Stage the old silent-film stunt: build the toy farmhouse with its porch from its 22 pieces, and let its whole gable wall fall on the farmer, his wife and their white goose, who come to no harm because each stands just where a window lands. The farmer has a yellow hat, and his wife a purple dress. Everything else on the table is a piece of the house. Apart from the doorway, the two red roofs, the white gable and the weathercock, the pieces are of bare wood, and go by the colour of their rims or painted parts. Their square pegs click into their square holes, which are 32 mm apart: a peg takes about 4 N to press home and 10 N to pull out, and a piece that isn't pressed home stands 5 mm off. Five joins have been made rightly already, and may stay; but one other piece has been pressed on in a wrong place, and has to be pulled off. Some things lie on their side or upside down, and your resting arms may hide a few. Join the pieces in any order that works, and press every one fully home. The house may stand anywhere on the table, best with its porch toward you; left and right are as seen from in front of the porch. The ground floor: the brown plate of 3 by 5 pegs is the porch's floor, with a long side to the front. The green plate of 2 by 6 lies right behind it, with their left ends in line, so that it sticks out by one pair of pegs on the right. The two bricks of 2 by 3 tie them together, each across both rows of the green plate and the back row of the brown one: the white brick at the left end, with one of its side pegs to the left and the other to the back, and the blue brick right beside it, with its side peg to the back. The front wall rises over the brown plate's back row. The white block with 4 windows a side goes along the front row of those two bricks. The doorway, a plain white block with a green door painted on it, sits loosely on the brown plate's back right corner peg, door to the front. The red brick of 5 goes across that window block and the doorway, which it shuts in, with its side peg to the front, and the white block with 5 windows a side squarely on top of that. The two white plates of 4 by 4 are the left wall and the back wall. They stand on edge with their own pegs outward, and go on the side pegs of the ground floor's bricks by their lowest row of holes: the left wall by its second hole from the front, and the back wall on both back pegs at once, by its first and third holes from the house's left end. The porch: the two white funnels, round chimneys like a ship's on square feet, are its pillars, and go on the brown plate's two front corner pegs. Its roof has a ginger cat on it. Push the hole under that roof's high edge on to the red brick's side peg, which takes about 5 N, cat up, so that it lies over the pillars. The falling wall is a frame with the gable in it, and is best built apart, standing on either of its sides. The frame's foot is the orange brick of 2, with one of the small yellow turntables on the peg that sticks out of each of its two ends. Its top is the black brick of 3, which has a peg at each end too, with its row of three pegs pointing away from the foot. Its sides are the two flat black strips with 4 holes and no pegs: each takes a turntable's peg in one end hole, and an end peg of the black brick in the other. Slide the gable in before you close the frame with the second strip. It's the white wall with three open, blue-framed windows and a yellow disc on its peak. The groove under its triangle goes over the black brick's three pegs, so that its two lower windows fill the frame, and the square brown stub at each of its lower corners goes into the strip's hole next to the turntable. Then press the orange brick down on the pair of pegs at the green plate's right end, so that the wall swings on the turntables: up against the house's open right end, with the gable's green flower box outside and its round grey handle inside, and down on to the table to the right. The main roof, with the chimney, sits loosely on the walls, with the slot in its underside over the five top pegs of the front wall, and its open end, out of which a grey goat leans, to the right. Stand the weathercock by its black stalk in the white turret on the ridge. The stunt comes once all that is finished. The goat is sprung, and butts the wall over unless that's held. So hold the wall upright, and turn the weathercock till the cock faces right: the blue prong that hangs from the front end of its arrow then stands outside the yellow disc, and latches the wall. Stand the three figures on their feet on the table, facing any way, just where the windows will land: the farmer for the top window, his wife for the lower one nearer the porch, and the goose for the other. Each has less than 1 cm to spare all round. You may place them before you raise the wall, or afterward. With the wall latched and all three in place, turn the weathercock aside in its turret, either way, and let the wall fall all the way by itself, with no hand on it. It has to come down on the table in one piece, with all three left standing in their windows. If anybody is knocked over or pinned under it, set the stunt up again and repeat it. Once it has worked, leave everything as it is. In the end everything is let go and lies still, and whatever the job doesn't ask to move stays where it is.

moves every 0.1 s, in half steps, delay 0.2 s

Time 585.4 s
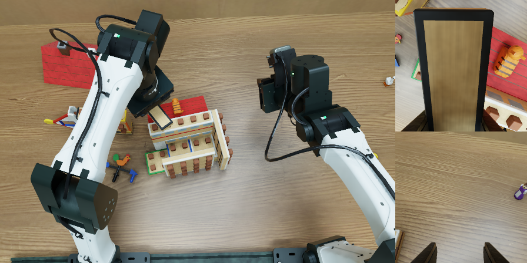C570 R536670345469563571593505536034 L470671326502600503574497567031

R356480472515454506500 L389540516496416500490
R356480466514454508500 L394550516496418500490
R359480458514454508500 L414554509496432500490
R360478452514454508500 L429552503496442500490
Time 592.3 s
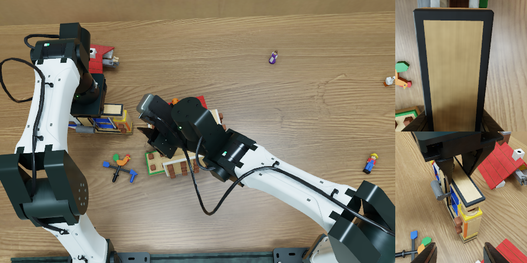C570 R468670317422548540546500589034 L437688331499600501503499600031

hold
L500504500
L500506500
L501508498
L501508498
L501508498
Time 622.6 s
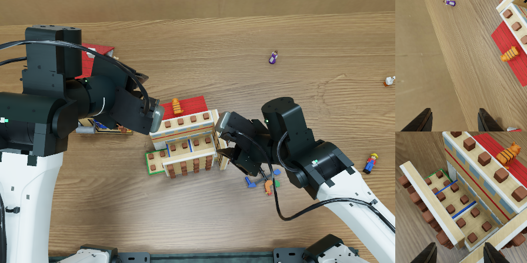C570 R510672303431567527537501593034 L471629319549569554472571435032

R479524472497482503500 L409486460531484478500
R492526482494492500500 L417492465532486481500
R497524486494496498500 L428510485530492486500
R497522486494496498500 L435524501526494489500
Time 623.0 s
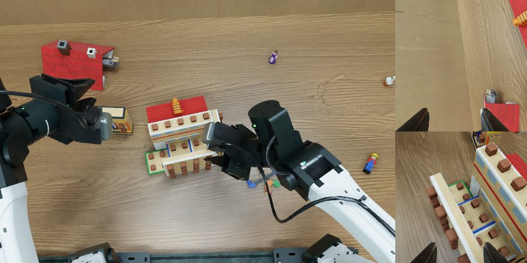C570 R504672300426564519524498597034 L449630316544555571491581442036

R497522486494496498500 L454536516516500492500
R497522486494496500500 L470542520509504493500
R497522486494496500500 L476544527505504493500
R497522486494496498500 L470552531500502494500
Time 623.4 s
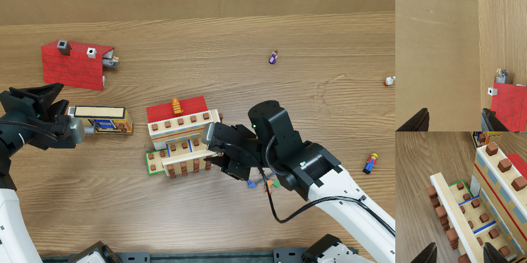C570 R504672300426564519524498597034 L436636319541544580499588452036

R497522486494496498500 L459568531504500495500
R497522486494496498500 L449582533510498498500
R497522486494496498500 L449600524510496498500
R497522486494496498500 L453606515508496497500
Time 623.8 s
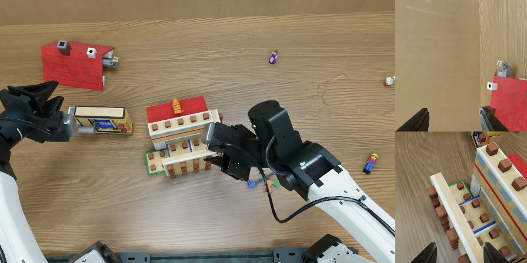C570 R504672300426564519524498597034 L428647326541541582500589455036

R497522486494496498500 L459610500508496497500
R498520488494498500500 L462610493507496499500
R499512493 L472614478507496499500
R499504497 L481614468509496499500
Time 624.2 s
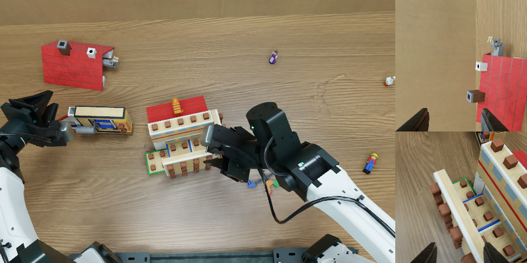C570 R504674299426565518523499597034 L417667329536536586501592461036

L494612452511496500500
L504608443510496498500
L518594442509496495500
L526582448506496492500
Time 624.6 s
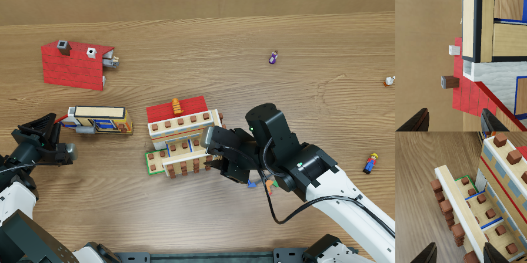C570 R504675298427566517523500597034 L412685325531531590499595467036

L529560467502498494500
L528548484499496493500
L518524499498498495500
L511514505495496491500
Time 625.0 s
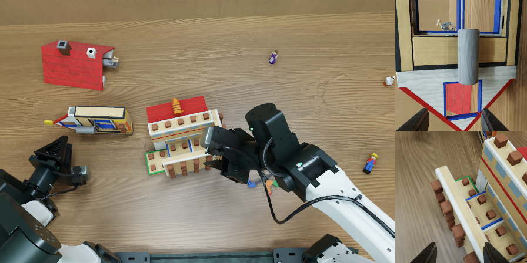C570 R504675298426566517522500597034 L415701316528526593498596474036

L504500506500498496500
L502496501501500498500
hold
L504496502
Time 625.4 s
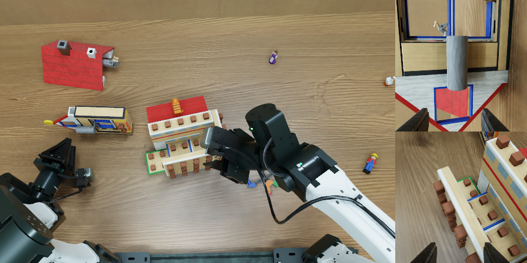C570 R504675298426565516522501598034 L416703315527525593498597474036

L506496502
L506496502
L504496502
L506496502
L506496502
L506496502
L504496502
L504496502
L504496502
L504496502
L504496502
L504496502
L502496501
L502496501
L502496501
L504496502
L504496502
L504496502
L502496501
L502496501
L504496502
L504496502
L504496502
L495490517502500501500
L487484536504498502500
L493490549
L498496558
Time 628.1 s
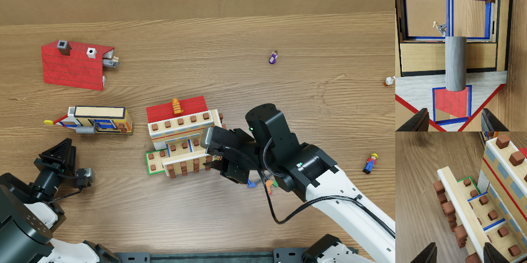C570 R504675298426565516522501598034 L417703316527525593498597474036

L503504555498496495500
L502506553498494495500
L495500543499492497500
L493500536499492497500
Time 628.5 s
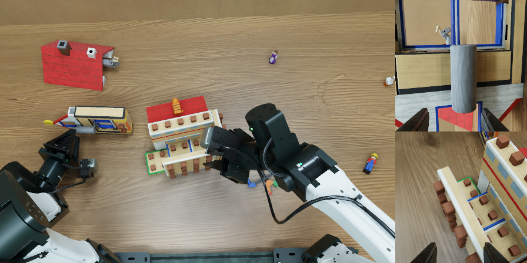C570 R504675298426565516522501598034 L419703323529524593497597476036

L492496534501492498500
L495498522499494497500
L495500511
L497500503499498497500
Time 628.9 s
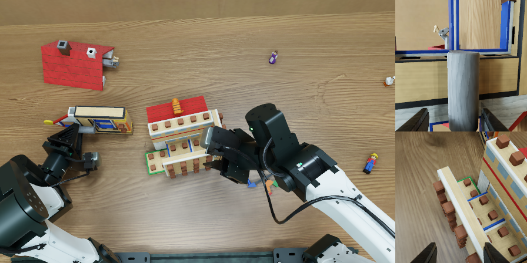C570 R504675298426565516522501598034 L419704326528524593497597476036

L501502498
L502504494497500497500
L505506493
L506504496
L505502498
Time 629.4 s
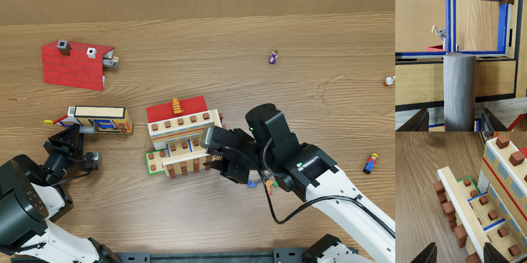C570 R504675298426565516522501598034 L420705326528525593499597474036

hold
hold
hold
L502500501500500500464
L502500501500500500464
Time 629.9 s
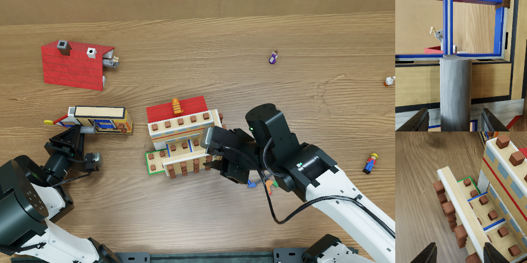C570 R504675298426565516522501598034 L420706326528525592499597474036

L502498501500500500482
L500498500500500500482
L500498500500500500482
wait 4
L492470514506498502490
L484444528508496506490
L476424536505494504490
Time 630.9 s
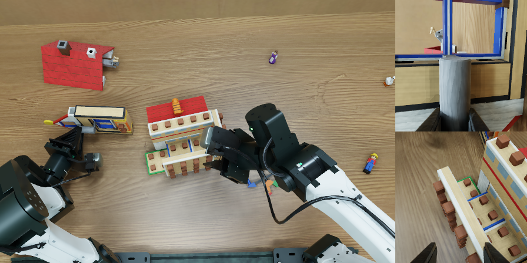C570 R504675298426565516522501598034 L420706326529525592499596474018

L473408545505494504490
L468382556502494501490
L467368562496492498490
L469346563491492496490
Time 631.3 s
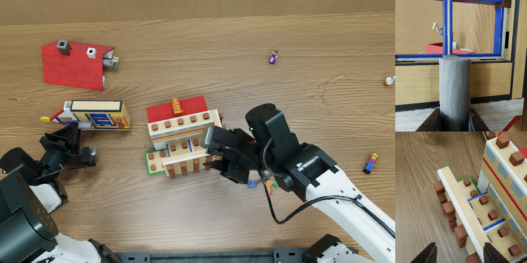C570 R504675298426565516522501598034 L419702327528530591502595469018

L475332561489490495490
L478364547501492503490
L492360529501492503490
L507362509489492495490
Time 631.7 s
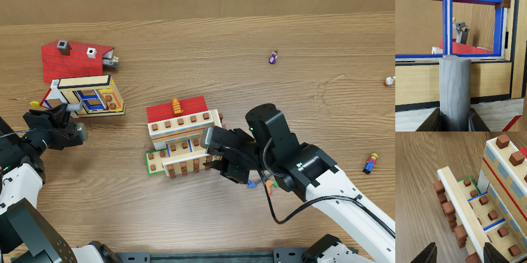C570 R504675298426565516522501598034 L416685335528542586512587453018

L521340496488494497490
L510352506506494507490
L515360495507494505490
L526392478492492499490
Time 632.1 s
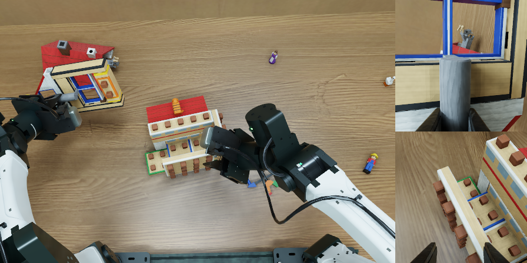C570 R504675298426565516522501598034 L418671334529554579518578441018

L537398470486492498490
L537408470485492505490
L534426471482492506490
L531450467478490506490
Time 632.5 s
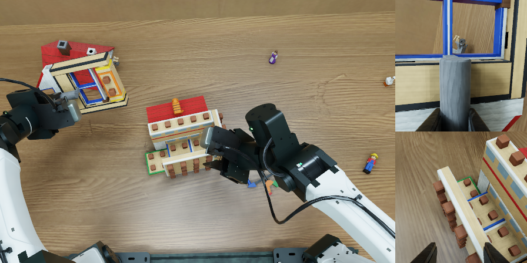C570 R504675298426565516522501598034 L424662328530564571523568430018

L529462462475488509490
L519468471479490509490
L508472480484492508490
L503476488486492507490
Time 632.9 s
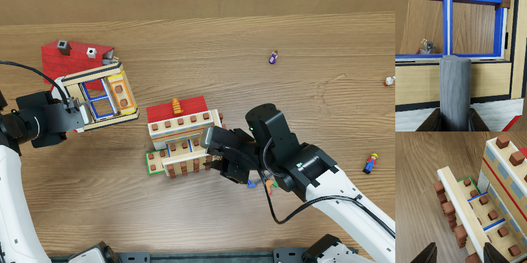C570 R504675298426565516522501598034 L431660319529578555524550417018

L506486490484494506490
L513486475477494508490
L519480456471494512490
L516476452470494514490
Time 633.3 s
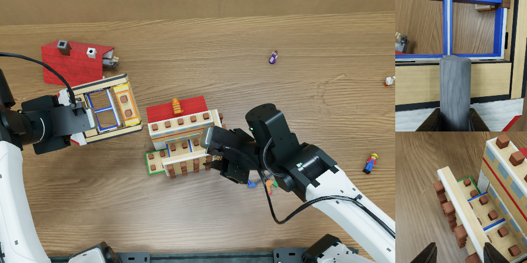C570 R504675298426565516522501598034 L434661313526587543525537410018

L510482456472496516490
L501502472476496512490
L497520486479496509490
L497530492481496505490
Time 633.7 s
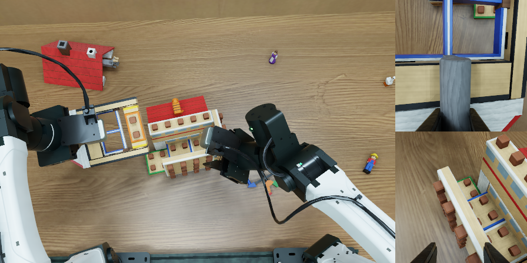C570 R504675298426565516522501598034 L438661302523595521523516404018

L501538487478496502490
L500558494477498499490
L498572504477498499490
L498574510477500497490
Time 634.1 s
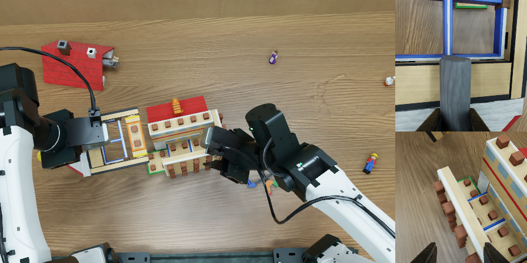C570 R504675298426565516522501598034 L438667300521597510524504403018

L496576509480500496490
L497578503480500496490
L494578498481500494490
L499572497483500493490
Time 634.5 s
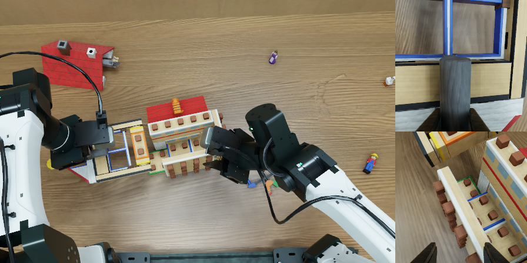C570 R504675298426565516522501598034 L437679300523597497524491403018

L505562498488500493490
L507550499492500492490
L508540501495500491490
L507532503497500492490
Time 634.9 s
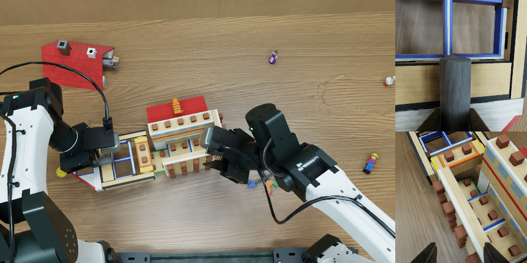C570 R504675298426565516522501598034 L438693298527595484523478405018

L507526505499500493490
L505522504500500494490
L505520504500500494490
L505518504
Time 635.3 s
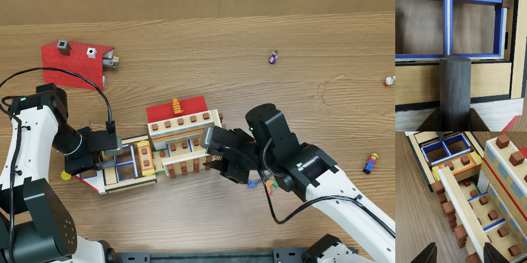C570 R504675298426565516522501598034 L438698298528594482523475406018

L504514506
L504512506
L503514508
L503510508
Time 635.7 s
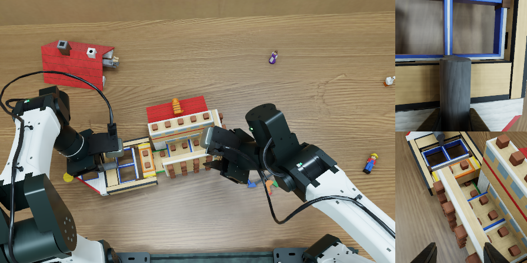C570 R504675298426565516522501598034 L439701298529594481523474406018

L504506506
L504502506
L503502508
L503502508
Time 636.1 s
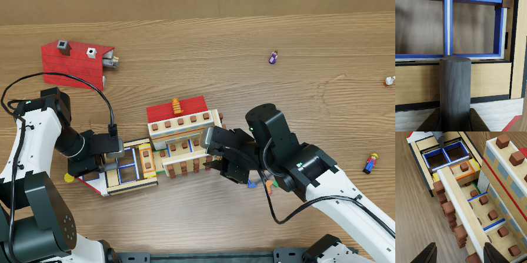C570 R504675298426565516522501598034 L439702298529594481523474406018

L503500508
L503500508
L503500508
L503500508
L503500508
L503500508
L501500507
L500500504
L500500504
L500500504
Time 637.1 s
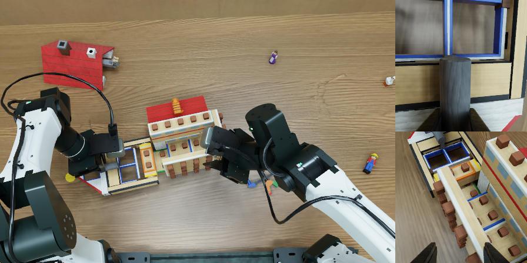C570 R504675298426565516522501598034 L439703298530593481522474406018

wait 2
L505502504
L510502506
L509504504
L506504500
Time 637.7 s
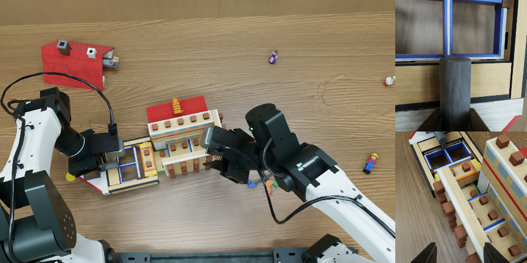C570 R504675298426565516522501598034 L439703299531594482522475406018

L507504499
L507502499
L507502499
L507502499
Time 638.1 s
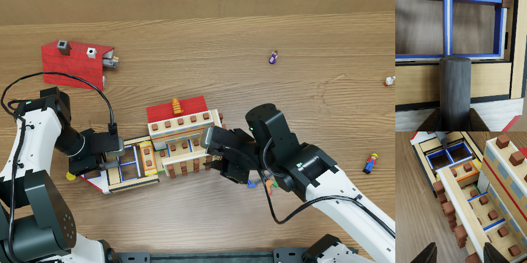C570 R504675298426565516522501598034 L439703299531594483522475406018

L505500498
L505500498
L505500498
L507500499
L507500499
L505500498
L505500498
L505500498
L505500498
L504500500
L504500500
L503500499
hold
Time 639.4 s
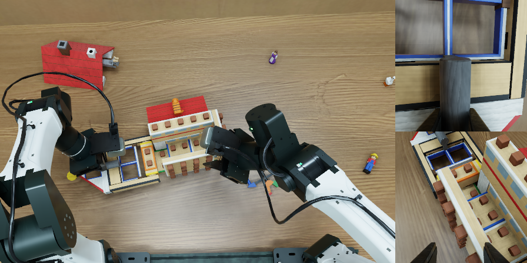C570 R504675298426565516522501598034 L440703299531594483523475406018

hold
hold
L503498499
L503500499
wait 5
L501502498
L501504498
L500506500
L499508502
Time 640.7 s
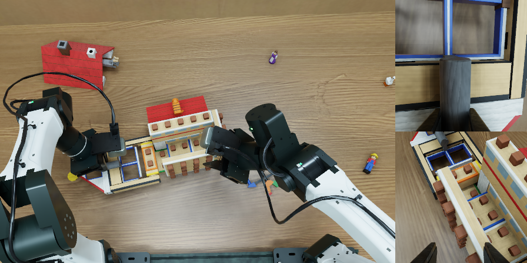C570 R504675298426565516522501598034 L440704299531593482523474406018

L499506502
L499504502
hold
hold
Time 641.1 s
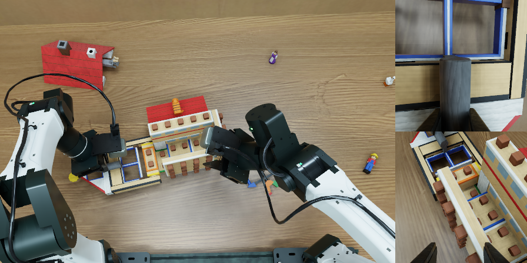C570 R504675298426565516522501598034 L440704299531593482523474406018

L497502501
L497502501
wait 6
L496502500
L494502500
L494500500
L496500500
hold
L497500501
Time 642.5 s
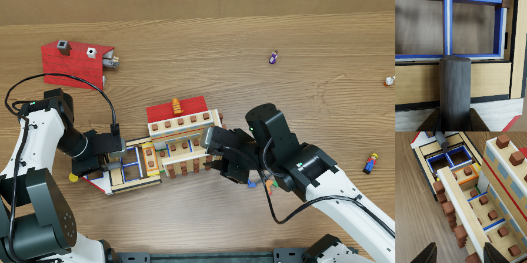C570 R504675298426565516522501598034 L440705299531593482523474406018

hold
hold
hold
hold
L496500498
L494500498
L494500498
L494500500
L496500498
L498498499
hold
hold
hold
hold
L496500500
L494500500
L494500500
L496500500
L497500501
L500498500
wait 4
L496502498
L494504498
L494504498
L496506498
L500506500
L502506501
L502504501
hold
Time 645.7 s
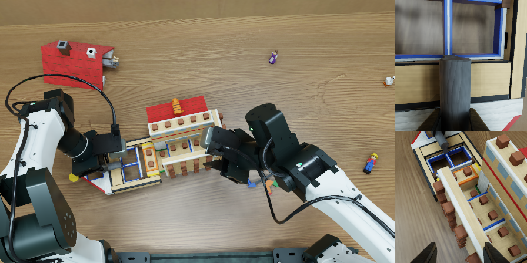C570 R504675298426565516522501598034 L440705299531593482523475406018

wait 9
L500502500500500500516
L500502500500500500516
L501500498500500500513
hold
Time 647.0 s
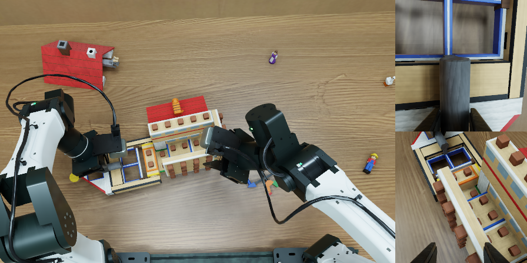C570 R504675298426565516522501598034 L440705299531593482523474406026

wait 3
L494474510508500501500
L489448521516500502500
L486432529518500503500
L485420531520500504500
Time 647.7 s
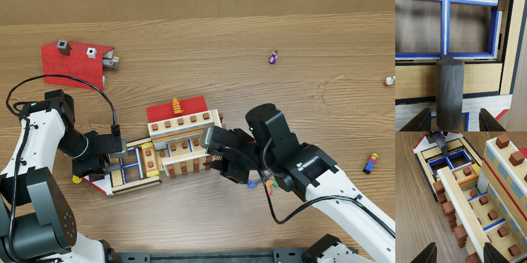C570 R504675298426565516522501598034 L440705299531593482523474406033

L507424531521500502500
L530428532521498502500
L564446529525496497484
L594464524529494493484
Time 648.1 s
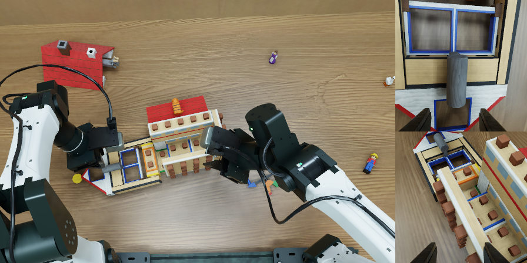C570 R504675298426565516522501598034 L440697302530595487523480405033

L614486517530492485482
L621504505526492480490
L607518499518490477489
L589526494511490479495
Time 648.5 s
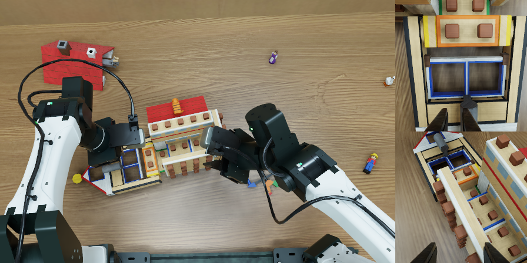C570 R504675298426565516522501598034 L454694306530595502520496402008

L560538491501490483500
L540548488493492486500
L521534491491494490500
L514522493492496492500
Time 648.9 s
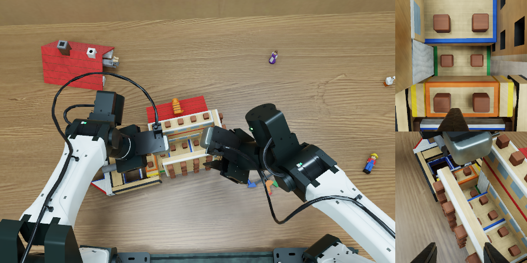C570 R504675298426565516522501598034 L467702306536593510521502402000

L507506499498498495500
L501498503
L501498503
L501496503
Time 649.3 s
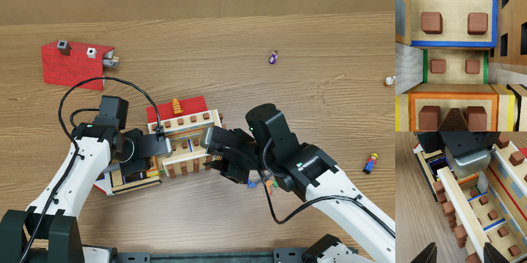C570 R504675298426565516522501598034 L468706305537592508523499403000

L504496502
L504496502
L504496502
L504496502
L504496502
L504498502
L501498503
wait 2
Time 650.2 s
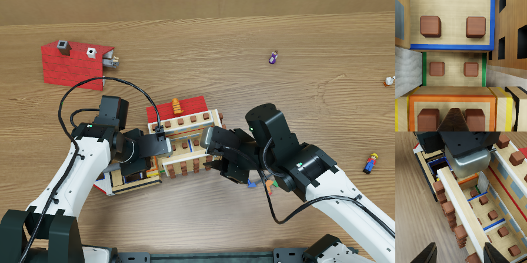C570 R504675298426565516522501598034 L469705305539592508523499403000

L498498504
L498498504
L498498504
L498498504
L498498504
L498498504
L498498504
L501498503
L501498503
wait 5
L501502503
L501508503
L501514503
L501518498
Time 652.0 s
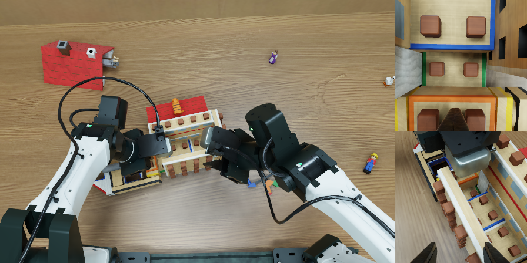C570 R504675298426565516522501598034 L469706305539592508523499403000

L493526486494500504500
L487536475491500507500
L488530478491500507500
L483532473489498511500
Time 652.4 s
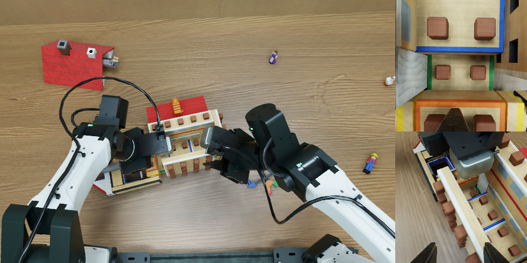C570 R504675298426565516522501598034 L469707306539592509523499403000

L478538469488498514500
L475544466485498515500
L475542466485498515500
L474546463484498517500
L471550460482498518500
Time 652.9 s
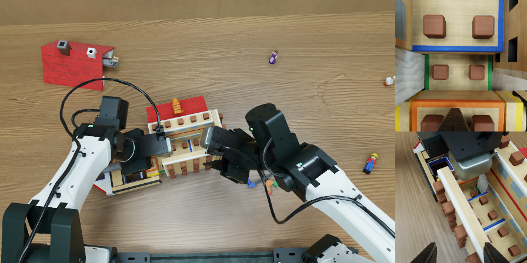C570 R504675298426565516522501598034 L469708306540591508523499403000

L469554455481498520500
L466558451480498522500
L464558450477498523500
L464556452479498524500
L463554454479498524500
L467550456480498522500
